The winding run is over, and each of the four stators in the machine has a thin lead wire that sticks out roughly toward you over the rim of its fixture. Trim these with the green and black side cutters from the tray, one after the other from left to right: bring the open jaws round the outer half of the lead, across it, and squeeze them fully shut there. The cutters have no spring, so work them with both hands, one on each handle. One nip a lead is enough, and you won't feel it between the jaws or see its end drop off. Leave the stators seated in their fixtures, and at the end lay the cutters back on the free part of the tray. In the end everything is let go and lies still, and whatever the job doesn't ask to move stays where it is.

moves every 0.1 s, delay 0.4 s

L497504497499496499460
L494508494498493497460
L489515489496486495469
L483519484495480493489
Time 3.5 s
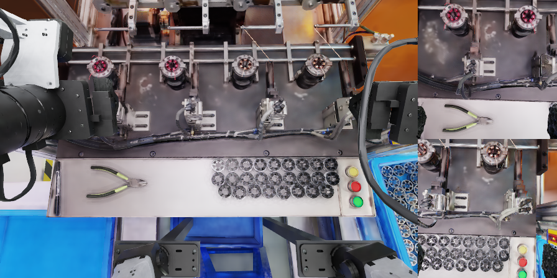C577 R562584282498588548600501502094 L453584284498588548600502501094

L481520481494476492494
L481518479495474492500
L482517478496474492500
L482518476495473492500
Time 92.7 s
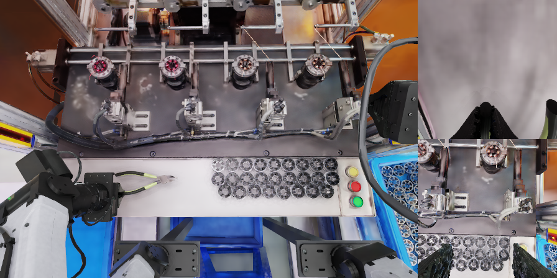C577 R562584282498588548600501501049 L443655251514599508499492600010

L494504481490495505491
L494503481490495505491
L494502481490495505491
L494502481490494504491
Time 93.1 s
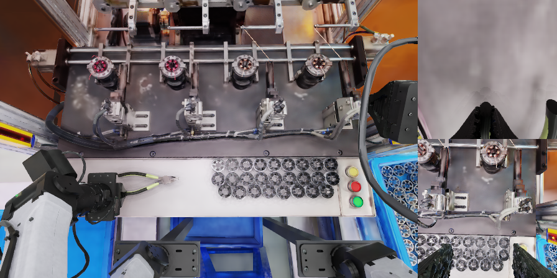C577 R562584282498588548600501501049 L443658250515599507499493600010

L494501481490494504491
L495501480490494504491
L495499480490494504491
L495498480490494504491
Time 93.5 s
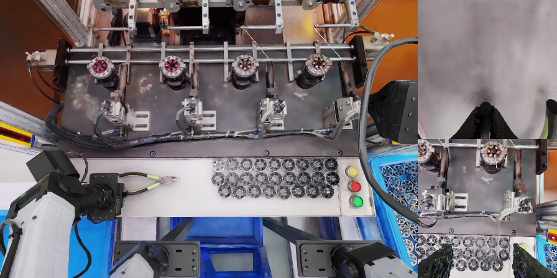C577 R562584282498588548600501501049 L443659251514599507499493600010

L494498480490494504491
L495498480490494504491
L496497482491495503491
L498497483492497502491
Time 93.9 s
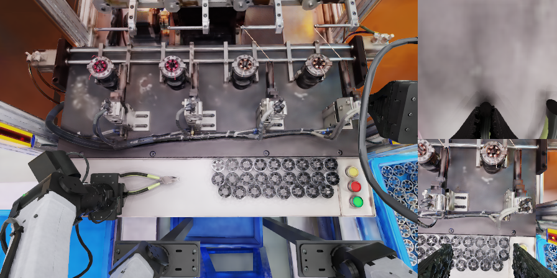C577 R562584282498588548600501501049 L443660251514599507499493600010

L500497486493498501491
L500497490495499501491
L500497495
L499497499
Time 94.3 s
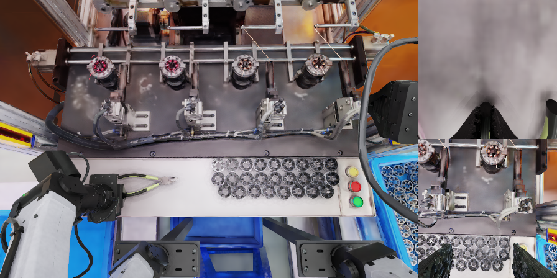C577 R562584282498588548600501501049 L442660249512599504497496600010

L499498501
L499498502
L499498503
L498499503
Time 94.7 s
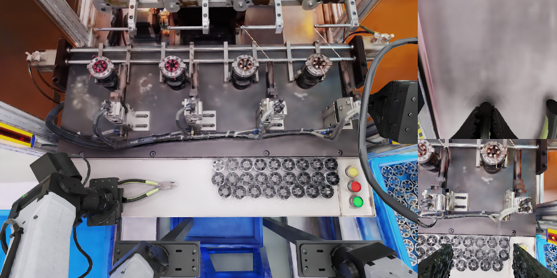C577 R562584282498588548600501501049 L442660246511599498495502600010

L498499503
L498499503
L498499503
L498499503
L499499503
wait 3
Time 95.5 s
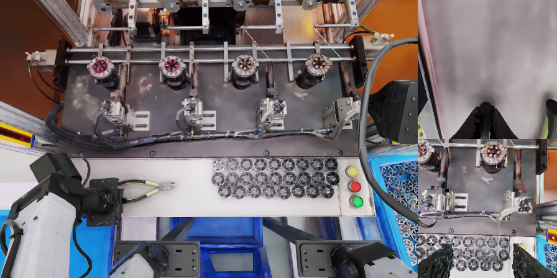C577 R562584282498588548600501501049 L442660245511599498495502600010

L499500501501500500521
L499500501501500500521
L500491500500500500516
L500483499
L501466499
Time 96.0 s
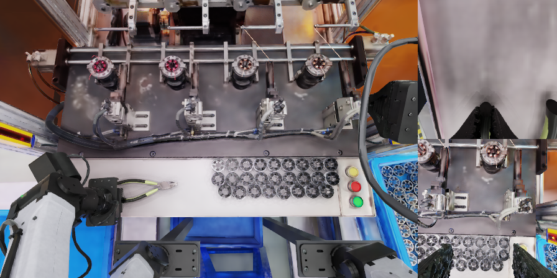C577 R562584282498588548600501501049 L442659246510599499495502600011

L504455496
L507448493498500497531
L511448489496500496531
L513458487495500495516
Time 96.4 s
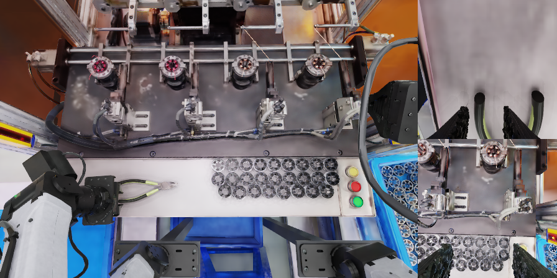C577 R562584282498588548600501501049 L440656247509600501495500600029

L514468487494500494500
L513484487494501494500
L511494490495501495500
L510500492496500495500
